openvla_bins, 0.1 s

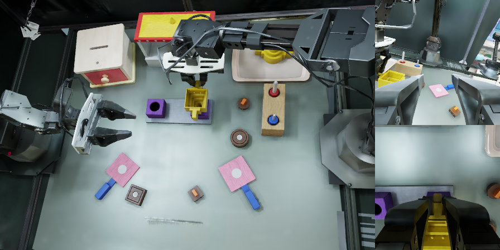R 29 -114 858, 16 32 93, 98 6 -18, 12. L -133 -2 724, 98 1 -20, -13 82 -56, 41. Camera 854, -18 -34 -92

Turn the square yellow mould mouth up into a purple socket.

128 128 129 128 128 128 0 128 128 128 128 128 128 163
